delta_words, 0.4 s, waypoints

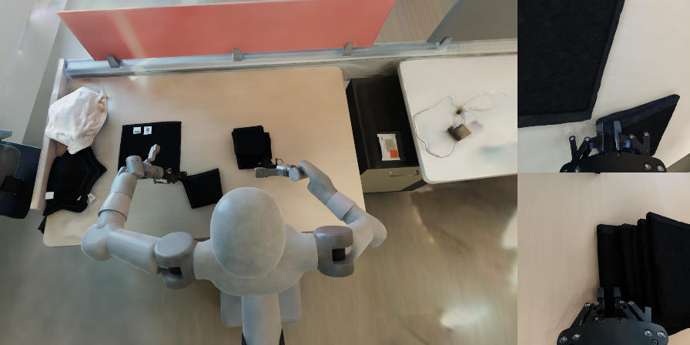R -2 1272 448, -67 66 35, -5 -50 86, 13. L -383 1269 386, 50 86 9, 79 -50 35, 15. Camera 1291, -1 95 31, 100 1 0

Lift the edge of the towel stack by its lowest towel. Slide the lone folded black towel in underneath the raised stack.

R up 3 tipnear 2 close 13 L right 6 near 7 ccw 3 close 15
